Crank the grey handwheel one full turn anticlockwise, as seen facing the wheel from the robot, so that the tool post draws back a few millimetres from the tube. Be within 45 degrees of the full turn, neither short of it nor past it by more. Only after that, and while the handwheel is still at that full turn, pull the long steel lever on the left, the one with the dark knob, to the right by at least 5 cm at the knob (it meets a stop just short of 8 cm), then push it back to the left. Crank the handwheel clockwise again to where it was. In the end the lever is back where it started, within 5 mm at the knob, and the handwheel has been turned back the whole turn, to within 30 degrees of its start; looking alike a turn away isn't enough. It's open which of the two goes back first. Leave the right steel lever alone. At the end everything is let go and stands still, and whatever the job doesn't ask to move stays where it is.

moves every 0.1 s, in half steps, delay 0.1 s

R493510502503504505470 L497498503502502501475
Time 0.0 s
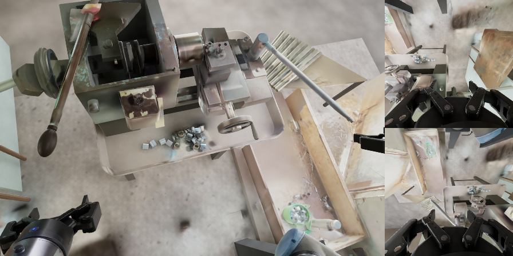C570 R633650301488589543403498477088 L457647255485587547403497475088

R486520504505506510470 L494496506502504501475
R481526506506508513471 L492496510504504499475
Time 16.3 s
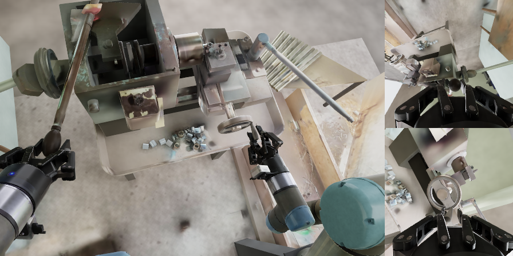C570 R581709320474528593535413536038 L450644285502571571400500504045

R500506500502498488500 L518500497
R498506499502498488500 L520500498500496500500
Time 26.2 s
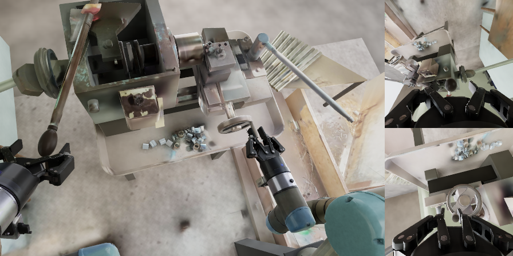C570 R581706320474527593406472482038 L445643285504571570400499507088

R509530503488514544500
R519488487491508527540 L497470476
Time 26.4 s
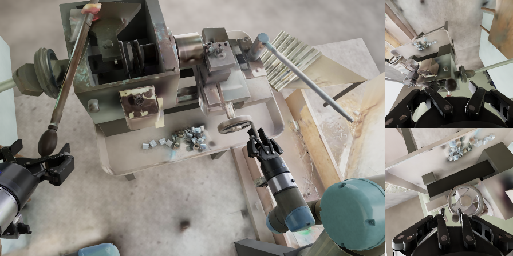C570 R582709320474527593410459487038 L445643285504571570400499507088

R528444471496504511540 L497442453
R547406454500500500540 L495410427
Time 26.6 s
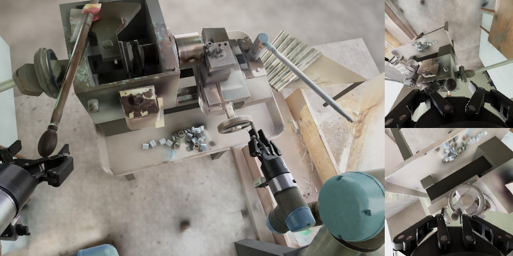C570 R583708319474528593413451491044 L445641283504571570400499506088

R554400450500500500537 L497404421
R540434467501500498524 L497434446
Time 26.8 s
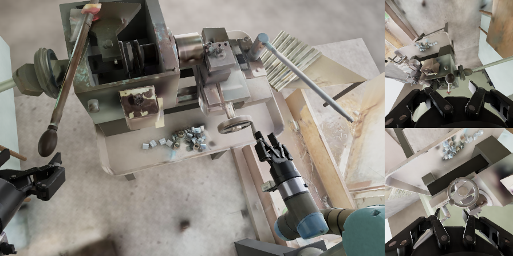C570 R588699314474528592413451491071 L444633276504571570400499506088

R517470487503500499510 L499472479
hold
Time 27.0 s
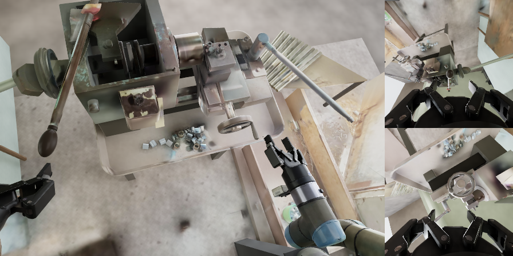C570 R591693311475528593413451491088 L444627271504571570400499506088

hold
hold
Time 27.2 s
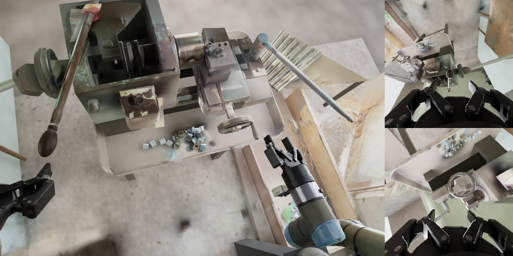C570 R591693312474527593413451490088 L444627271504571570400499506088

hold
hold
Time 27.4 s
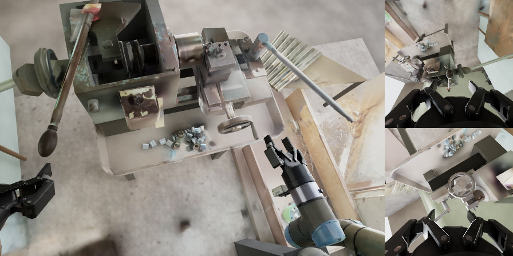C570 R591693312474527593413451490088 L444627272504571570400499507088

hold
hold
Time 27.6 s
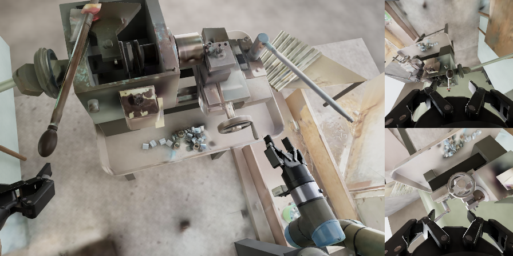C570 R591693312474527593413451490088 L444627272504571570400499507088

hold
hold
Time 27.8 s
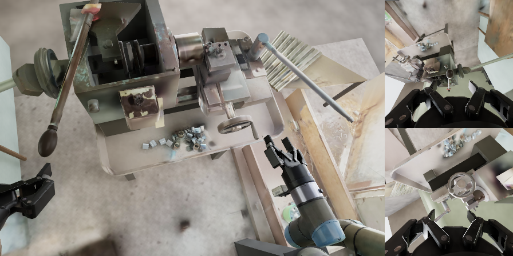C570 R591693312474527593413451490088 L444627272504571570400499507088

hold
hold
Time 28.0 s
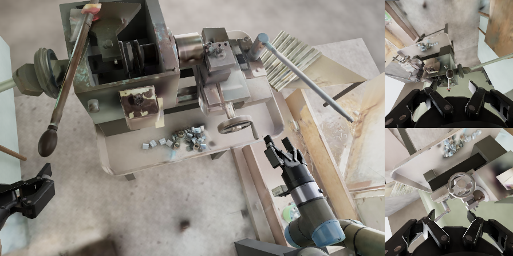C570 R591693312474527593413451490088 L444627272504571570400499507088

hold
hold
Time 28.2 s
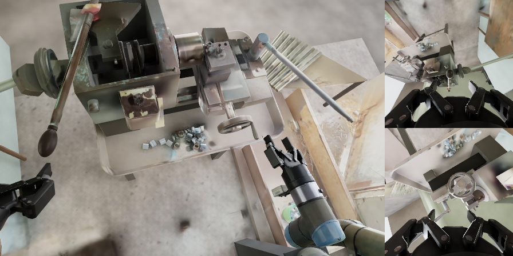C570 R591693312474527593413451490088 L444627272504571570400499507088

hold
hold
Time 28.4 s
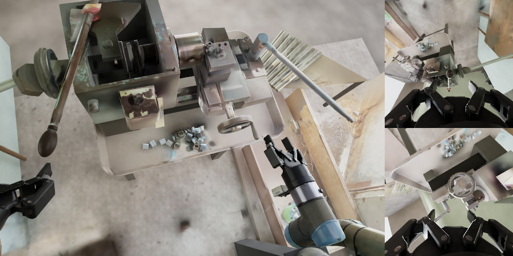C570 R591693312474527593413451490088 L444627272504571570400499507088

done
